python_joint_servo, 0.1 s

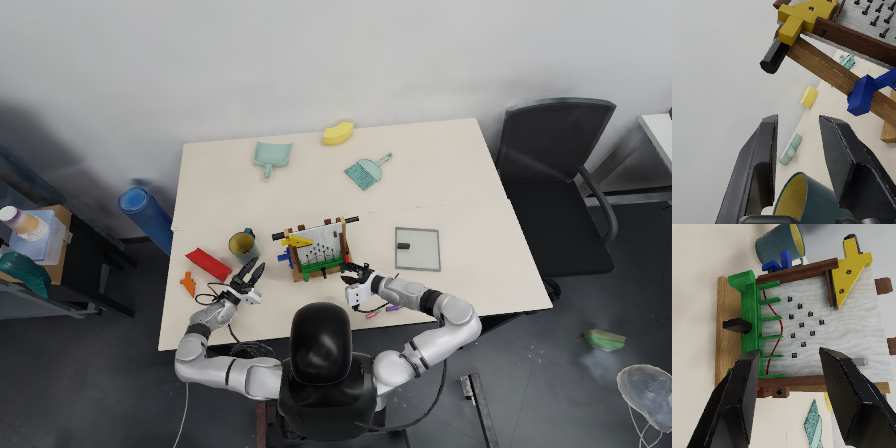R joints -111 -84 122 -28 22 -13 -11, 287 -43 155, 50 78 -37, 53 6 84, 40. L joints -33 82 -55 18 -3 -54 35, 320 196 155, 79 -59 15, -19 -48 -86, 27. Camera -85 -32 1110, 48 0 -88, -3 -100 -2
right.servo_j([-1.940, -1.464, 2.136, -0.488, 0.380, -0.220, -0.199])
right.gripper.move(0.040)
left.servo_j([-0.578, 1.435, -0.955, 0.311, -0.053, -0.937, 0.614])
left.gripper.move(0.027)

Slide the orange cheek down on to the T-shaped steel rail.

right.gripper.move(0.039)
left.servo_j([-0.470, 1.378, -0.965, 0.347, -0.113, -0.979, 0.739])
left.gripper.move(0.028)
